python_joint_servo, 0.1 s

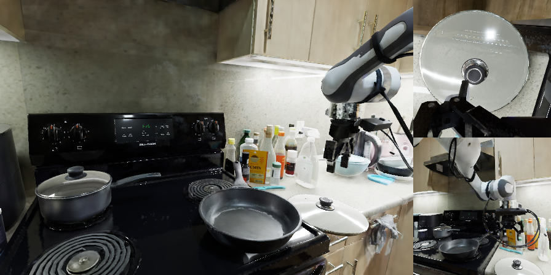R joints -8 14 -12 -109 3 122 -29, 572 -203 193, -2 -1 -100, -15 99 0, 88. Camera 165 474 422, 88 -43 -20, -43 -90 3
arm.servo_j([-0.143, 0.250, -0.208, -1.905, 0.047, 2.134, -0.507])
arm.gripper.move(0.088)

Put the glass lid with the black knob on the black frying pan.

arm.servo_j([-0.195, 0.457, -0.200, -1.736, 0.103, 2.180, -0.590])
